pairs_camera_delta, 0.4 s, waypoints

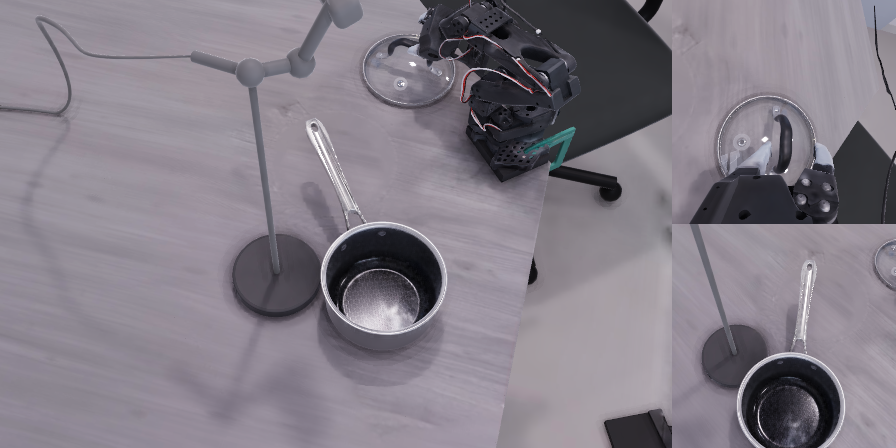R 120 -271 1222, -39 3 92, 30 -94 16, 39. Camera 990, 0 -51 -86

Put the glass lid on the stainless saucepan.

position x=-5 y=+2 z=+25 rotation rx=-0.8 ry=-0.5 rz=+5.5 grip=-1
